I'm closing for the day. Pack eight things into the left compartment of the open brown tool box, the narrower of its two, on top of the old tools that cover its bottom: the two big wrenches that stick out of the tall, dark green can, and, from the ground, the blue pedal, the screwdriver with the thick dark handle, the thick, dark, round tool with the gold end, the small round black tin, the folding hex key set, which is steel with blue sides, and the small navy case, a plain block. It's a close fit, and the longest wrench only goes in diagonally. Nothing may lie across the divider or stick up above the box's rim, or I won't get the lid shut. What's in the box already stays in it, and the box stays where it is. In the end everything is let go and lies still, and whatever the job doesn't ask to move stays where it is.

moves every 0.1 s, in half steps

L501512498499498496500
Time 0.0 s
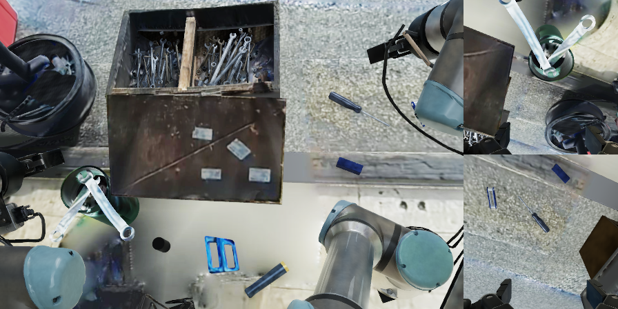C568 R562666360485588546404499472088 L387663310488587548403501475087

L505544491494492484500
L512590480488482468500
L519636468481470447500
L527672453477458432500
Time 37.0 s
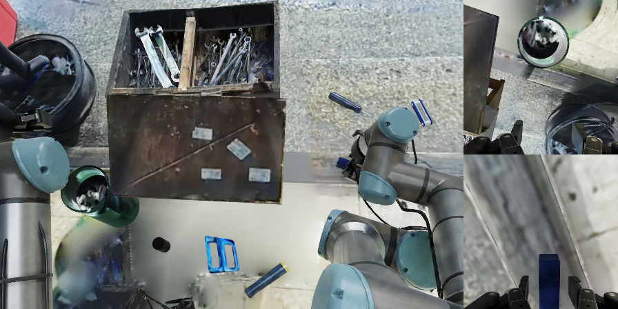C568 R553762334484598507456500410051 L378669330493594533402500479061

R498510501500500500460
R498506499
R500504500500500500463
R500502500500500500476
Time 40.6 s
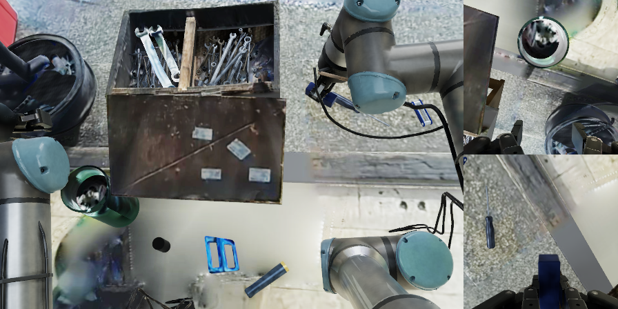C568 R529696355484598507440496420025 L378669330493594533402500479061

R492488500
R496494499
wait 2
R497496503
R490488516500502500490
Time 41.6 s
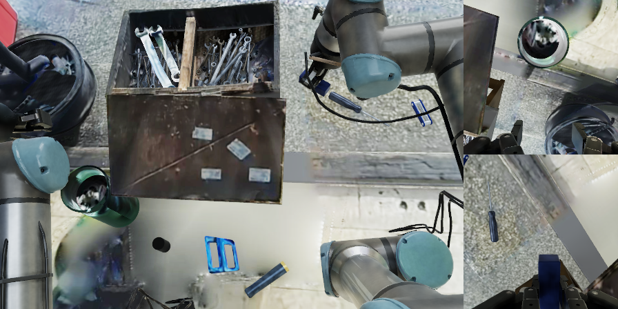C568 R524690361484598507436495423025 L378669330493594533402500479061

R410418625498530501490
R387414642499534502490
R366416652499538504490
R341422660499540504490
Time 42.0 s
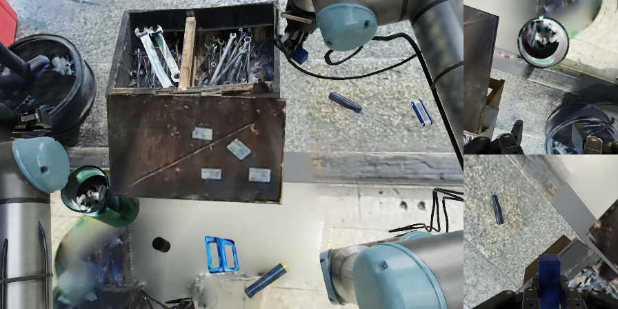C568 R514681375485598509428495431025 L378669330493594533402500479061

R320432663499542504490
R298444659498544506490
R338462618499534504490
R324474608500536506490
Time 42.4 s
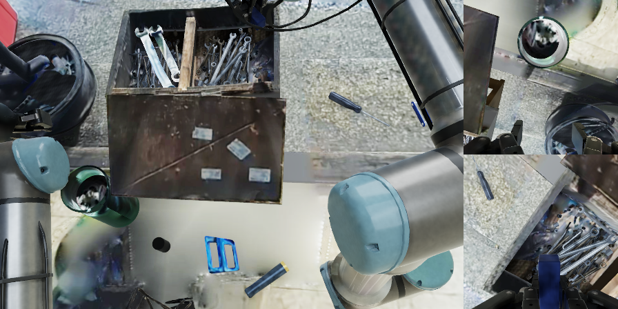C568 R491672396484598511416493446025 L378669330493594533402500479061

R310488598500536506490
R286498596500540508490
R266510586500542508490
R257524571497542510490
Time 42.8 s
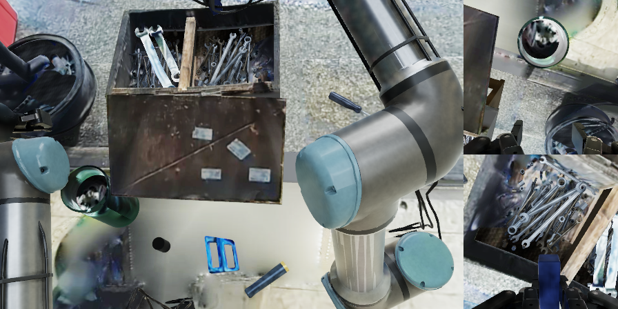C568 R466670408484598514409490461025 L378669330493594533402500479061

R258536553497542510490
R267544535497540510490
R284550517497536510490
R308552504497532510490
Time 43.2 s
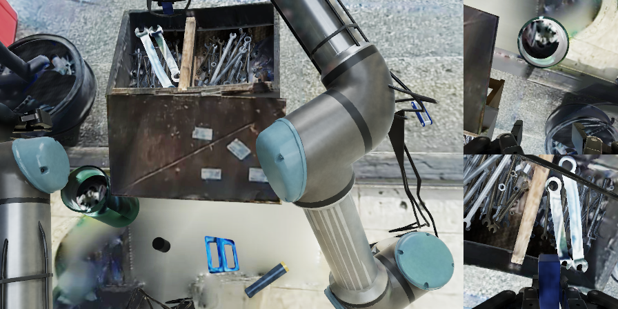C568 R439675413482597516404486477025 L378669330493594533402500479061

R336550493498528508490
R370544490498522508490
R406534489498516506490
R440524492499510504490
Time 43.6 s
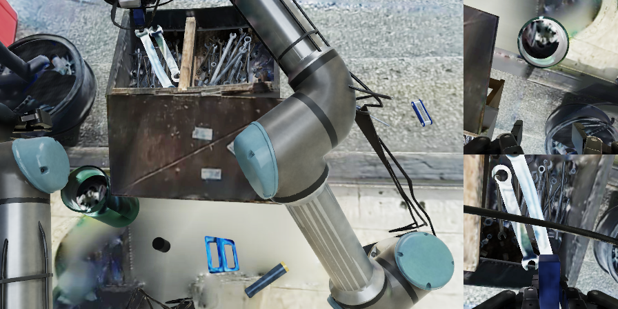C568 R422680412481597517402483486025 L378669330493594533402500479061

R464514495
R482510497
R490506497
R494504498
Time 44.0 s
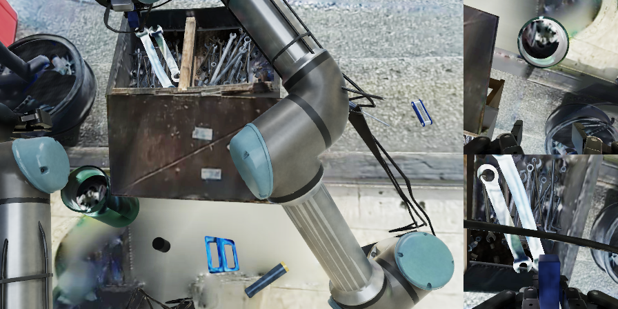C568 R419681412480596517402482488025 L378669330493594533402500479061

R496504499
R496504499
R498504499
R498504499
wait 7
R500510500
R500522500
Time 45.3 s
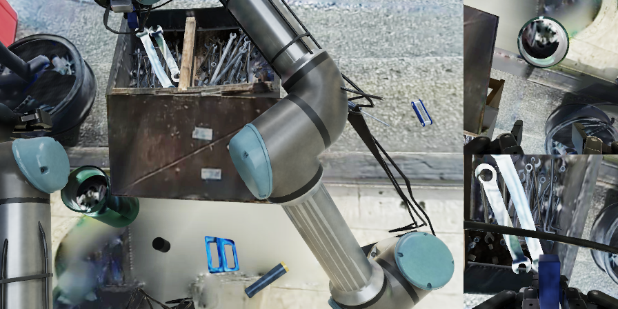C568 R418682412480597517402482488025 L378669330493594533402500479061

R500532500
R502534499
R502536499
R502540499
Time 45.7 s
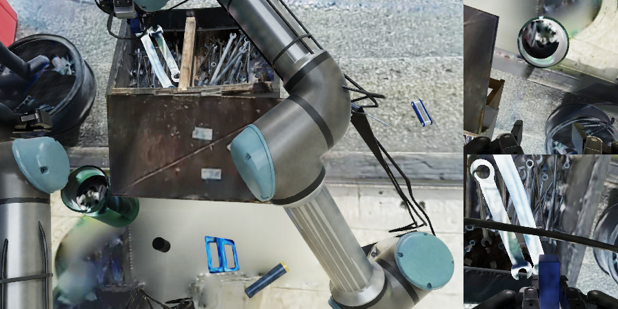C568 R418687412480597517402482488025 L378669330493594533402500479061

R502540499
R502540499
R502540499
R501540498
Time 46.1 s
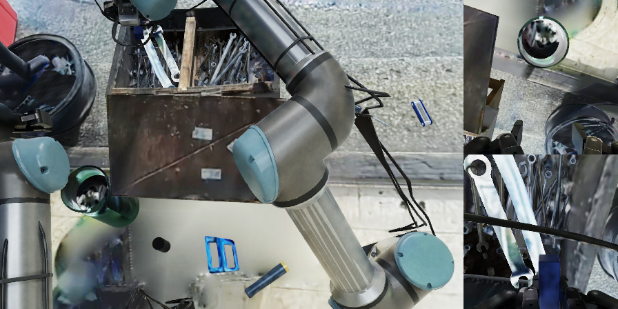C568 R418693412480597517402482488025 L378669330493594533402500479061

R500534500
R498528501
R495522503
R495518503
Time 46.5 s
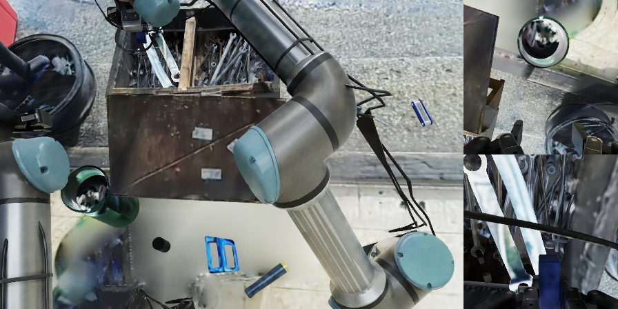C568 R418697412480597517402482488025 L378669330493594533402500479061

R495512503
R498510501
R498508501500500500514
R500506500500500500507
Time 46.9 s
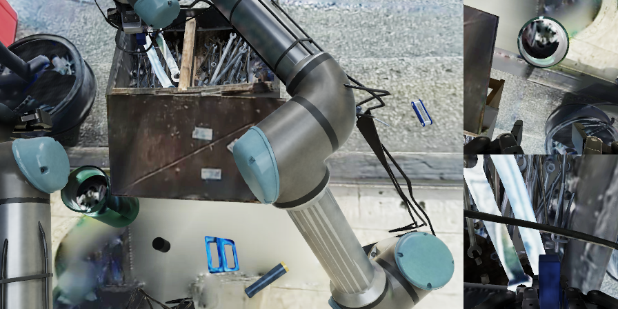C568 R418698412480596517402482488025 L378669330493594533402500479061

R500504500500500500507
R500502500500500500507
hold
hold
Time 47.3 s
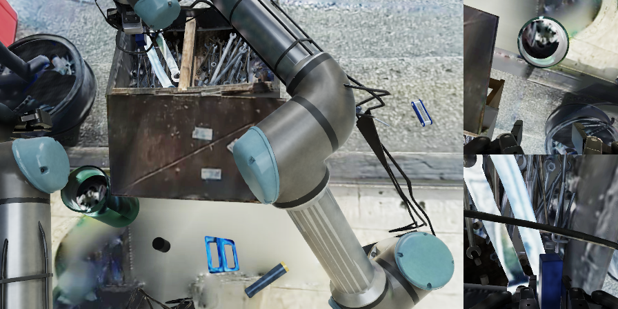C568 R418699412480596517402482488031 L378669330493594533402500479061

R500490500
R500482500
R500470500
R500464500
